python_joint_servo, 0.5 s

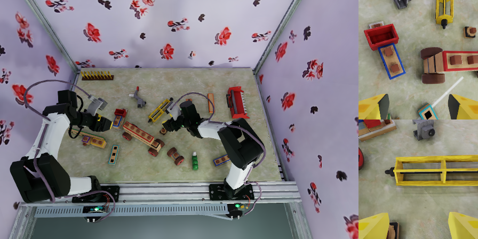R joints 32 103 48 16 -20 -9, 348 -15 64, 44 69 -58, 80 -59 -8, 57. L joints 11 79 61 -56 35 36, 292 264 148, 33 -52 -79, -56 -78 28, 58. Camera -121 -44 912, 48 -3 -88, -2 -100 2
right.servo_j([0.565, 1.791, 0.841, 0.286, -0.350, -0.158])
right.gripper.move(0.057)
left.servo_j([0.191, 1.376, 1.059, -0.971, 0.614, 0.636])
left.gripper.move(0.058)

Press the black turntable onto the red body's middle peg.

right.servo_j([0.501, 1.903, 1.168, -0.127, -0.217, -0.023])
left.servo_j([-0.197, 1.547, 1.304, -1.073, 0.325, 0.321])
left.gripper.move(0.057)
